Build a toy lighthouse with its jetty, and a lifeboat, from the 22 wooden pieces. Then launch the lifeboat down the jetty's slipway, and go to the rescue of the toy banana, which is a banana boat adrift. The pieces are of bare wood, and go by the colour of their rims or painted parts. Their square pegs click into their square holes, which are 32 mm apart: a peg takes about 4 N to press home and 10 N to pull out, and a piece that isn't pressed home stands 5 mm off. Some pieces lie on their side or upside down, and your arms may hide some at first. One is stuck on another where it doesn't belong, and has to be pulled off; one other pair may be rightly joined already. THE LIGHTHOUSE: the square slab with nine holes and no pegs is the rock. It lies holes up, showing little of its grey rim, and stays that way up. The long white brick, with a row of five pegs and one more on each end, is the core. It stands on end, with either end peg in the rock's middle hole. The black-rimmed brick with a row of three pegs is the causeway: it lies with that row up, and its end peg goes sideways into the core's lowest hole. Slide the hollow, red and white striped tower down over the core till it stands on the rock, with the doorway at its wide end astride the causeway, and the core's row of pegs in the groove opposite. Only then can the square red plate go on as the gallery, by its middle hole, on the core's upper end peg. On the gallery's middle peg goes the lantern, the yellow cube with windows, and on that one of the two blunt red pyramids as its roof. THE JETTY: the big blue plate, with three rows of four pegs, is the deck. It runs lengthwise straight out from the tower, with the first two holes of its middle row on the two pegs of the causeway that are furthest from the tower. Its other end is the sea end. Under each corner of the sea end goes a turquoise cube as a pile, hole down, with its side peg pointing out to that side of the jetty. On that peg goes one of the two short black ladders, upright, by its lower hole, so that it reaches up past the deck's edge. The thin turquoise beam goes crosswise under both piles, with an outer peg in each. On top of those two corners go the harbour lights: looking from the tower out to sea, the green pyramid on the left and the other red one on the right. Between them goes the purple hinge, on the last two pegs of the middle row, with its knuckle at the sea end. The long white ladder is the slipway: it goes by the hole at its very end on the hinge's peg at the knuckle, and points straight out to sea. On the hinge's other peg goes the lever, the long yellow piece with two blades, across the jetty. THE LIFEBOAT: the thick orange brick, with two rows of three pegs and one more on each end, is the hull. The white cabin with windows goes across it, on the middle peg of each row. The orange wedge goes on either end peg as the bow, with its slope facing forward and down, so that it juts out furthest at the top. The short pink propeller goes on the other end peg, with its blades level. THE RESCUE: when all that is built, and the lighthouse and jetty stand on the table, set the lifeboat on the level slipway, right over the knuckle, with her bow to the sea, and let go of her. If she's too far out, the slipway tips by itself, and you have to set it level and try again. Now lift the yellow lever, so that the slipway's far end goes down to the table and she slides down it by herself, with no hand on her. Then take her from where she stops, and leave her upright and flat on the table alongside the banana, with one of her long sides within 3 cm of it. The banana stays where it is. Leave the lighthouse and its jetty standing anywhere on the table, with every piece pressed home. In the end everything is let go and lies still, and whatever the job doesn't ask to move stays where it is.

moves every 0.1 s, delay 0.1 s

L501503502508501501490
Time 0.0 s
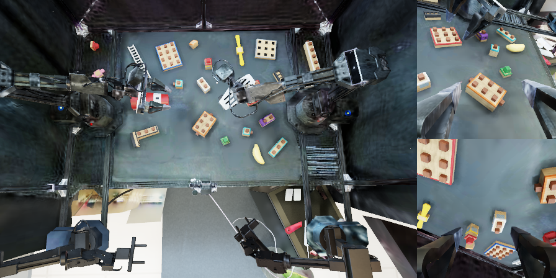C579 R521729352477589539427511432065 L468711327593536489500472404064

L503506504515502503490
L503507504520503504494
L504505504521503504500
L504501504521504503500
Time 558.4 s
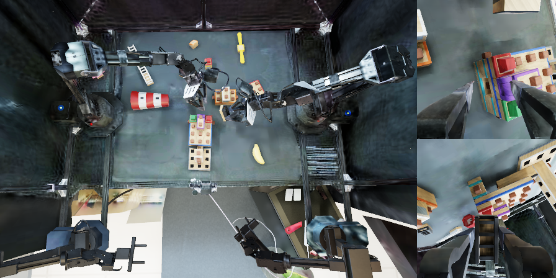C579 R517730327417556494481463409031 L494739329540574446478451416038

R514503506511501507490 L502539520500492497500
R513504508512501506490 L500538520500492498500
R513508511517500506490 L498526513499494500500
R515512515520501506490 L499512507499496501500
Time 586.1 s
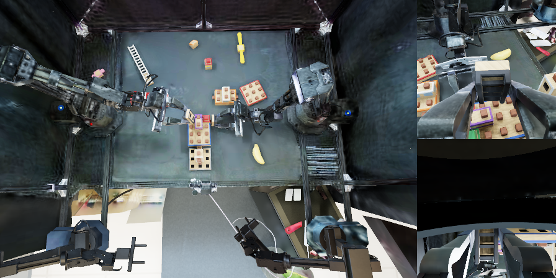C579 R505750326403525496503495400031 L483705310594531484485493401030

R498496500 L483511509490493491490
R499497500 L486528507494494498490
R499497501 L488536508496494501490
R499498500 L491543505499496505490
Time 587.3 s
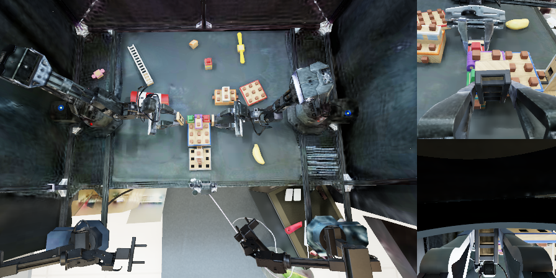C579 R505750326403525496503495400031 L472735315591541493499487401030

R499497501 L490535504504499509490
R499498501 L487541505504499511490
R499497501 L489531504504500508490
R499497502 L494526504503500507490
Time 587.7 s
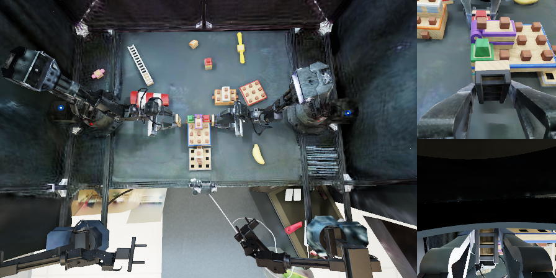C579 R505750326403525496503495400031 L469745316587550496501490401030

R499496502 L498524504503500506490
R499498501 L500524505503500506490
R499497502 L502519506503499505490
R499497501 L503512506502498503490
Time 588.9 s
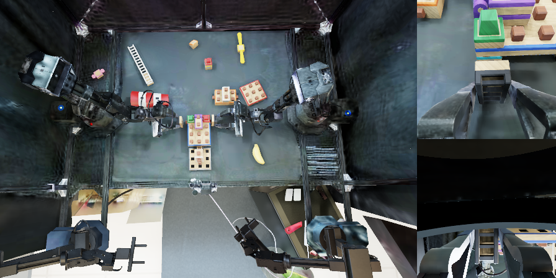C579 R505750326403525496503495400031 L471754318582557498502493400030

R500498501 L504501501
L503501503
R499498501 L503502502
R499497500 L503502503
R499498501 L503502503
R499498501 L503501503
L502502502
R499498502 L502502502
R499498501 L503502502
R499497501 L504501502
R499498501 L504501502
R499498501 L503501502
R499497501 L503500502
R499497500 L503501502
R499498500 L503500502
R499498500 L506496502
R499498501 L509492503500500499490
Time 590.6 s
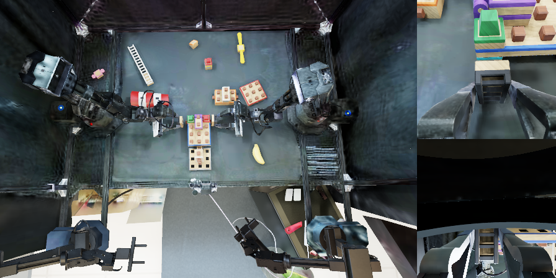C579 R505750326403525496503495400031 L471755318581558498502493400030

L510491503
R499498501 L507495503
R499498501 L505496502
R499498501 L505497502
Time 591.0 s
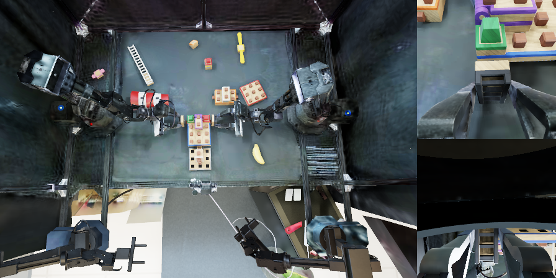C579 R505750326403525496503495400031 L472753318581558497502493400030

R499498501 L504497501
R499497500 L505497501
R499498500 L505497502
R499497501 L504498502
R499498501 L504497502
R498497501 L505496501
R499498500 L504497502
R499498501 L504497502
R499497500 L504497502
R499498501 L504497502
R499498501 L504498502
R500498501 L504498502
R499498501 L503499502
R499498501 L504497502
R499498500 L504497502
R499497501 L504498502
R499497500 L504498502
R499498500 L504497502
R500498501 L504496502
R499497500 L504498503
R500498501 L504497502
R500498501 L503498503
R499497500 L504497502
R499498501 L504497502
R499497501 L504497502
R499497501 L505497501
R499498501 L504498502
R499498501 L505500502500500500490
R499498501 L505503503500499501490
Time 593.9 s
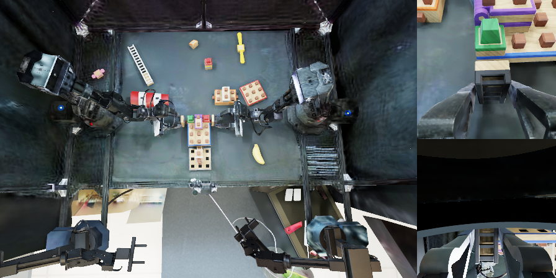C579 R505750326403525496503495400031 L472753318581558497501493400030

R499498501 L505500501501499500490
R499498501 L505496499502499499490
R500498501 L504500500500500499490
R499497500 L504502501498500500490
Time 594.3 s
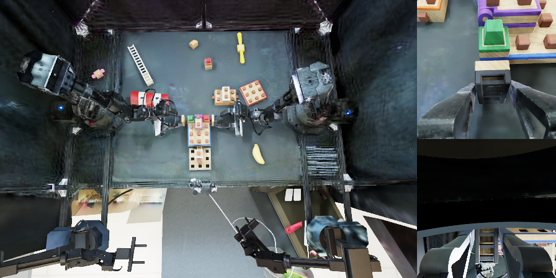C579 R505750326403525496503495400031 L473753318581559498502494400030

R499498501 L505503502497500500490
R499497502 L506502503497499499490
R500498501 L505502500500500499490
R499497500 L505501497503501500490
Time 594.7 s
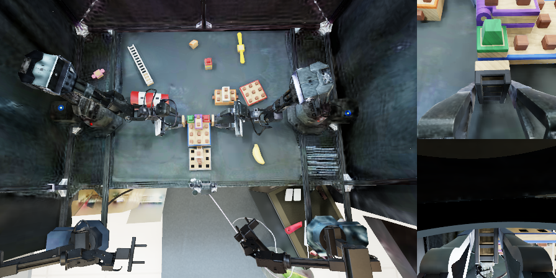C579 R505750326403525496503495400031 L473754318581559496502491400030

R499498501 L506500498504500500490
R499498501 L505499498504500500490
R500498501 L505500501501500500490
R499497501 L507500502498500499490
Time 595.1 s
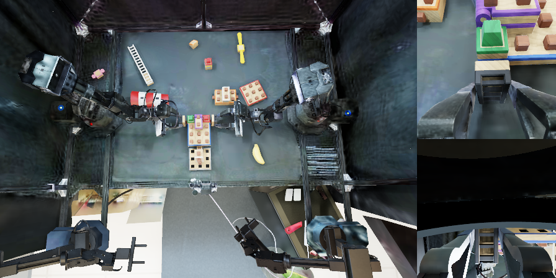C579 R505750326403525496503495400031 L473754318580560499502495400030

R499498501 L507500502497500498490
R499498501 L507500503496499498490
L507498500499500498490
R499498501 L506499500503501499490
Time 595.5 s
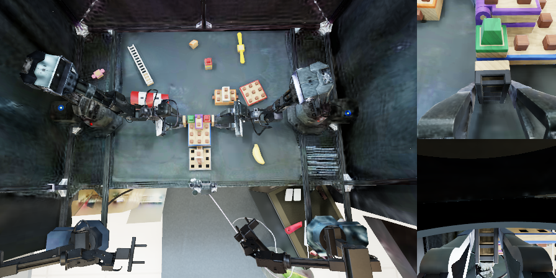C579 R505750326403525496503495400031 L474754318580559496502490400030

R499498500 L507498500503500499490
L506498499
R499498501 L507497499
R499498501 L506498499
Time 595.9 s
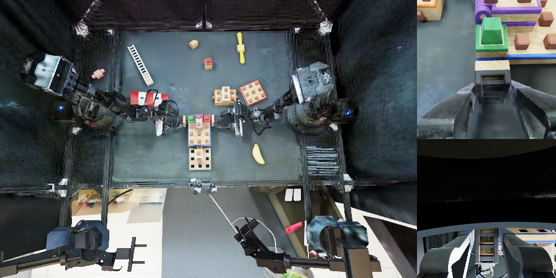C579 R505750326403525496503495400031 L474755318580560498503493400030

R498497501 L507496499
R499498501 L506497499
R499497501 L507497499
R499497501 L507497499
R499497501 L506498499
R499497501 L506497499
R499498501 L507497498
R499498502 L506497500
R500498501 L506498499
R500498501 L507497499
R499497501 L506497500
R499498501 L506497499
R499498501 L507497499
R499497501 L506498499
R499498502 L507497500
R499497502 L506498500
R499498501 L506497498
R499497501 L507497499
R499497500 L503498499
R499497501 L500499501
R499497501 L498499501
R499498500 L497499501500500499490
R499497501 L498498501
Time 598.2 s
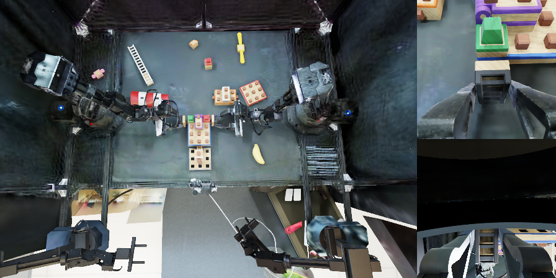C579 R505750326403525496503495400031 L473755318580560498502493400030

R499497500 L499497503
R499497501 L499496502499501499490
R499498501 L499497503
R499498500 L500498504
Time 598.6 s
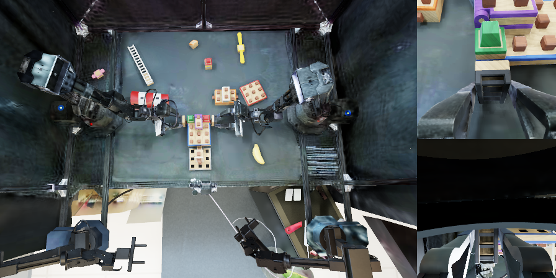C579 R505750326403525496503495400031 L473753318581559496501492400030

R499497502 L499500504
R499498502 L500500503
R499497500 L500501504
R499498502 L499501503
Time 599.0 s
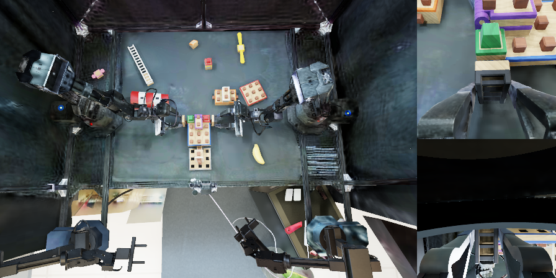C579 R505750326403525496503495400031 L473753318581559496501492400030

R499497501 L500501502
R499497501 L500501503
R499498501 L499501503
L500501503
R499497501 L500500503
R499497501 L500501503
R499498500 L500501502
R499497501 L500501503
R498497501 L500501503
R499498501 L499501504
R499498501 L500501503
R499498501 L496501502
L493501500501501500490
R499497502 L497502501
R499498501 L501504502
R499498501 L503503501501500501490
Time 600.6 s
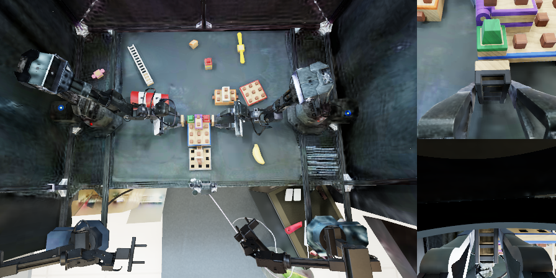C579 R505750326403525496503495400031 L472753318581559495500492400030

R499498501 L503504503
R499497501 L505503503
R499498501 L507501502
R499498500 L506502503
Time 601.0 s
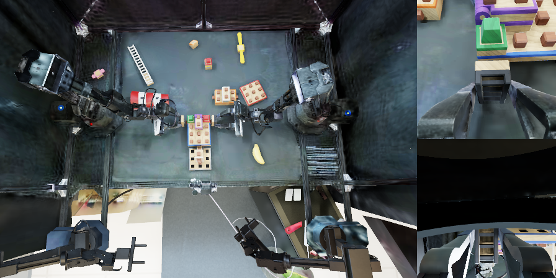C579 R505750326403525496503495400031 L472753318580560496501492400030

R500498501 L506502503
R500498502 L506502503
R499497500 L506502502
R500497501 L507501501
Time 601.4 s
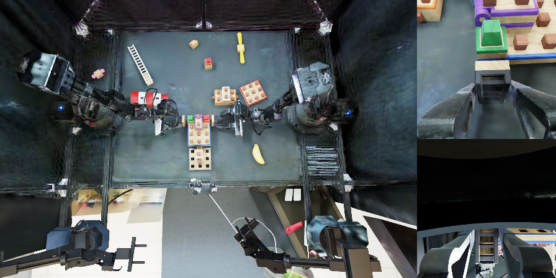C579 R505750326403525496503495400031 L473754318580560496501492400030

R499498501 L506502502
R499497500 L505501501
R499497501 L504502502
R499497502 L504502502
R499497501 L505501502
R499498501 L505502502
R500498502 L504502502
R499497501 L504502501
R499498501 L504502502
L505501502
R499497500 L504502502
R499498501 L505501501
R499497501 L505501502
R499497501 L504502503
R499498501 L505501502
R499497502 L505501501
R499498501 L505502502
R499497501 L504501501500499499490
R499498501 L505500500501498498490
R499498501 L505500500501498498490
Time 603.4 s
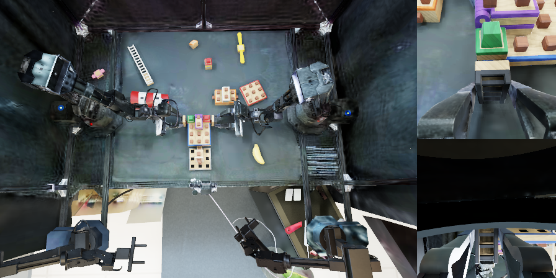C579 R505750326403525496503495400031 L474753318580560497501492400030

R499497501 L504499502
R499497500 L505499502502499498490
R499497500 L505498501504500498490
R500497501 L505497501500500498490
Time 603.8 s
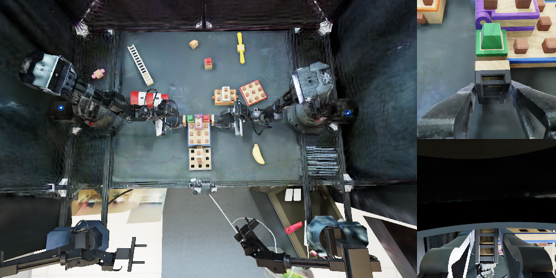C579 R505750327403525496503495400031 L474753318581559499502494400030

R499497500 L506496501495499498490
R499497500 L506496502497499498490
R499497501 L505497503501500498490
R499498501 L505497501
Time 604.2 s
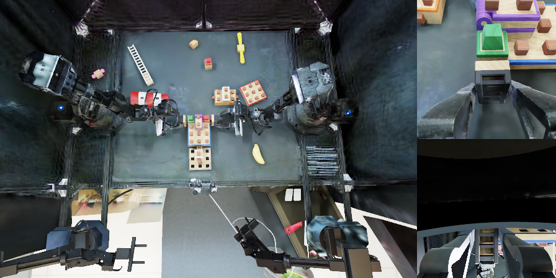C579 R505750326403525496503495400031 L475753318581558497503491400030

R500497500 L505498501
R499498501 L504498502
R499498500 L505498503
L504499501
R499498500 L504499502
R499497500 L505498502
R499497501 L504499502
R500497502 L504499502
L504499502
R499497500 L505498502
R499498502 L505498502
R499497501 L504498502
R499497501 L504500503
R499497501 L504499502
R499498501 L504499502
R499497500 L504499502
R499498500 L505499502
R497498502 L506499503
R495498503501501501490 L506499504500499499490
R492494503501501502490 L510496505500498498490
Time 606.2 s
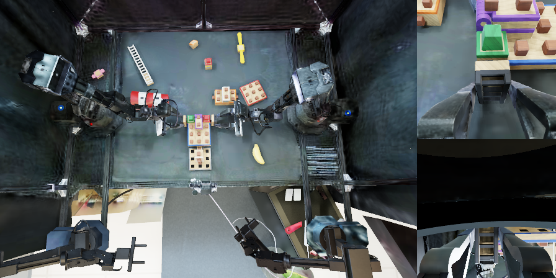C579 R505750326403525496503495400031 L475753318581558497502492400030

R491491503500501503490 L513493504500498497490
R490490503500501504490 L514492506500498496490
R491490504500502504490 L515488506500498495490
R492490505500502504490 L513489505500498495490
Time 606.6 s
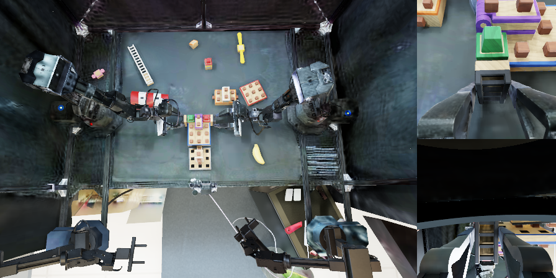C579 R504749326403524496503495400031 L476753318581558497502492400030

R492490505500502504490 L513490504500498495490
R492490504500501504490 L512491503500499496490
R493491504500501504490 L513489503500499495490
R493491504500501504490 L512491503500499496490
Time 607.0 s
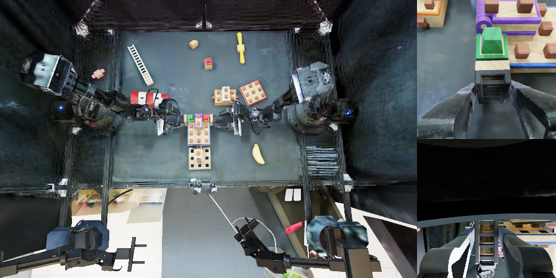C579 R504749327403524496503495400031 L476753319581558498503492400030

R492490504500502504490 L512490503500499496490
R493492505500502503490 L512491503500499496490
R493491503500501504490 L513490503500499495490
R495494503500501503490 L510493502500499496490
R496495502501501502490 L508495502500499497490
R497497502 L507498502500499498490
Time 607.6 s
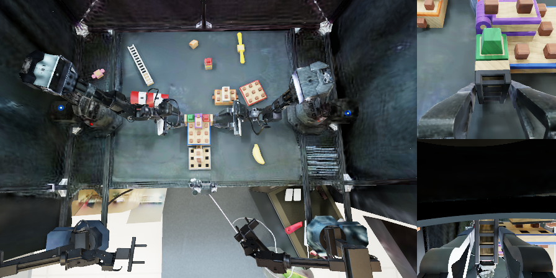C579 R504749327403524496503495400031 L476753319581558498503492400030

R497497502 L507498501
R498500501501500501490 L505500501500500499490
R499501502501500500490 L502503501500500500490
R501503501 L502504500500500501490
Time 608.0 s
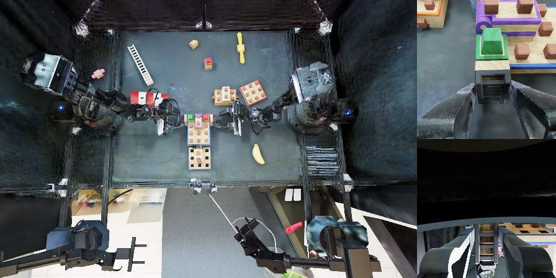C579 R504750327403524496503495400031 L476753319581558498503492400030

R501503501 L502504501
R501503501 L502503501
L502503501
L502503501
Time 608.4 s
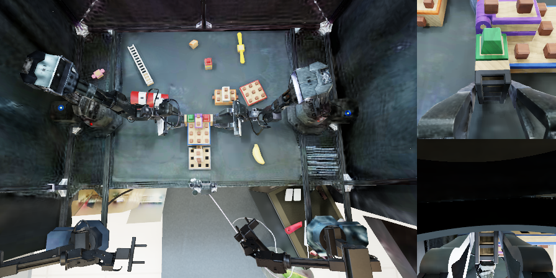C579 R504750327403524496503495400031 L476753319581559498503492400030

L502502501
L502502500
L502502500
L502502501
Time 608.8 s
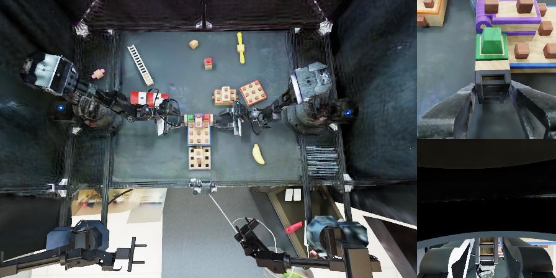C579 R504750327403524496503496400031 L476753319581559498503492400030

L503501501
L503502501
L502502500
L503502501
L502502500
L501503501
L503502500
R499500501500500499518 L503502500501500500519
R500500500500500499518 L502502500501500500519
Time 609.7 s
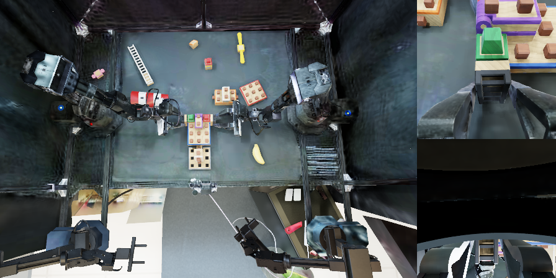C579 R504750327403524497503497400034 L476753319581559498504492400035

R500500501499500499513 L502502501501500500513
R499498499 L503502500
R499498500 L503501499
R499497500 L503501499
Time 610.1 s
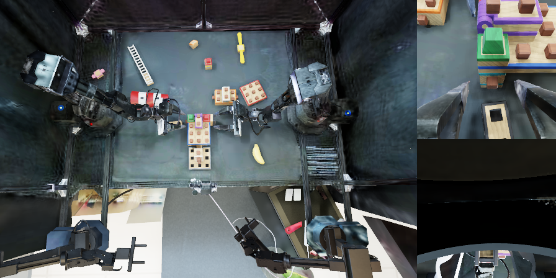C579 R504751327403526497503497400047 L476753319581559498504492400048

R499497500 L502502499
R511493500499501502500 L491495500
R524490501 L480489501
R527475510500504500500 L481469495495501496500
R524464518501506497500 L486455490490500493500
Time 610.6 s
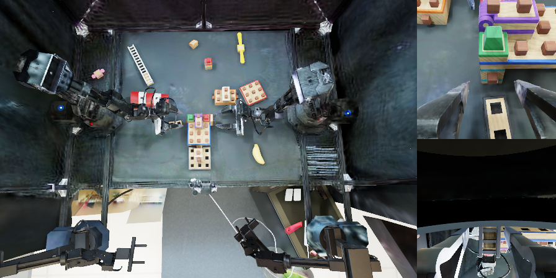C579 R509747329403524499500498400047 L472748319582558498504490401048

R519457522500508495506 L495443487486500489460
R518458521498508494506 L502438484484501488460
R519462516494506493500 L504442484482501491466
R521465511492504493500 L505445484481501494486
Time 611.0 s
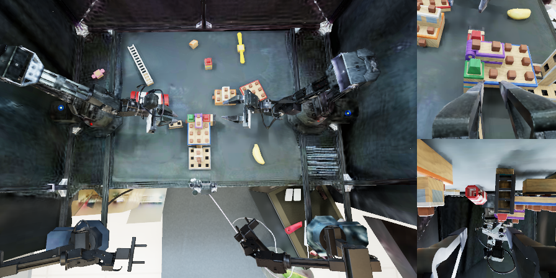C579 R514731335404528507492497400052 L471727313588546488502471404000

R517470510489503492500 L505461483482501501500
R513475509487503491500 L506476482483501506500
R505481515486505489500 L506491483485501512500
R498484520486507488500 L506500483486500515500
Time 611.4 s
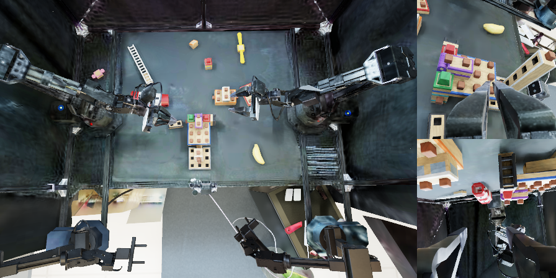C579 R519722340408539506488486402052 L471717306585547477504450413000

R494492528486509486500 L506503485488499516500
R493498532487511484500 L504505488488498517500
R495499536488512485500 L504503490490497517500
R499498539489514485500 L503503491491496517500
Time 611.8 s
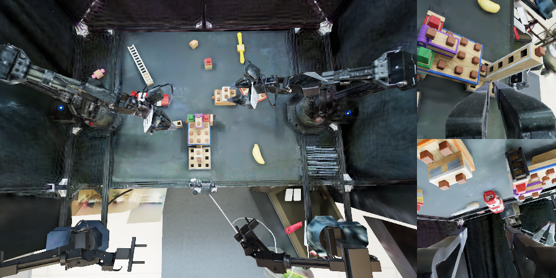C579 R518721350418556509472474407052 L470717300575559469518438424000

R503496541492515486500 L502503494493495517500
R507496541493514486500 L500501495493495517500
R509494542493515487500 L500500496494494517500
R513493542492516487500 L499500497494494518500
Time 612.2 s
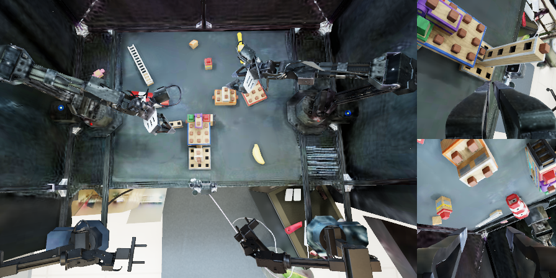C579 R521720364430570516453472416052 L469717297563570467537436433000

R509496528495511491500 L502498500497496511500
R511495527496511492500 L501498501497494511500
R515494529495513491500 L500499502497492513500
R512493526496512494500 L502498502498494510500
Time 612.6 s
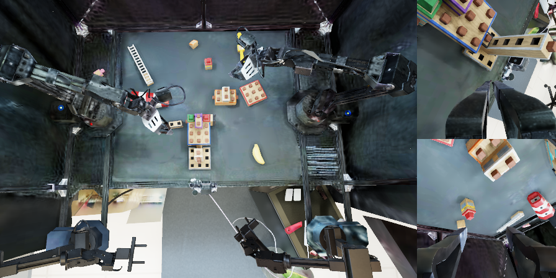C579 R526719374442579520438473426052 L467717296552578466552439440000

R515492528496513493500 L500498503499494511500
R518492529495514492500 L498497503498492513500
R515492525497512493500 L500498504499493510500
R519493525496513493500 L500497506499492510500
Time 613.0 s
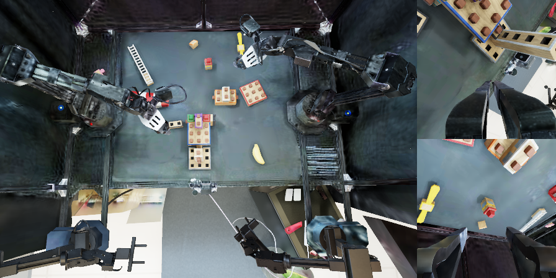C579 R532718383452584524426476437052 L465716296543584468565446446000

R522491528496515492500 L498497507499490513500
R519492524497513494500 L501497507500492510500
R521492524497514493500 L500496508501491510500
R524491526497516492500 L498494508501490512500
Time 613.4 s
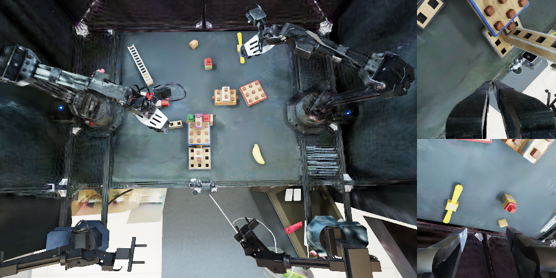C579 R539716389463589527416480449052 L463716298535589470576455454000

R520494521497513494500 L499495507501492509500
R521497524497514494500 L498494508502491510500
R523500527497516493500 L497494510502488512500
R523509533497518492500 L497494510503487513500
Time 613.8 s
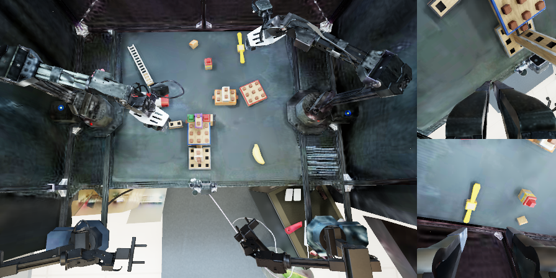C579 R547715397475593528408486464052 L460714300525593474587467463000

R518518535497517493500 L498494510503488512500
R514521531498514494500 L501494509503489510500
R511525527498512495500 L505497506503490509500
R508529524498510496500 L510497505503490508500
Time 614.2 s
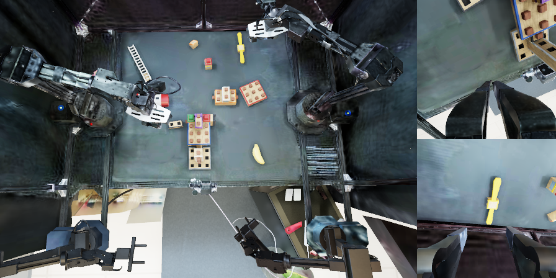C579 R553723407487595528402492481052 L459713302515597479595480475000

R507532524498509496500 L514497503504490508500
R506521517499506497500 L511498503503492506500
R505523516500506498500 L521505499503493505500
R505530516500505498500 L533508495503493504500
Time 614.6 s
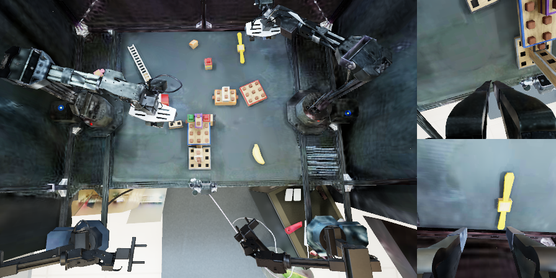C579 R554732412492596526401495488052 L463713303509598482598488484000

R506535518500506498500 L539512493503492505500
R507524512500505498500 L540515492503493504500
R505512505499503499500 L540518491502494503500
R504504501 L539519491502495502500
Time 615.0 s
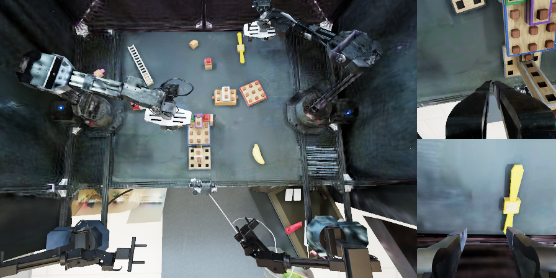C579 R555741417494596527400496492052 L475718301505599485600494492000

R503502500 L538521490502495502500
R503501500 L537523490502495501500
R503500501 L536523491503495501500
R504502500 L524514494502497500500
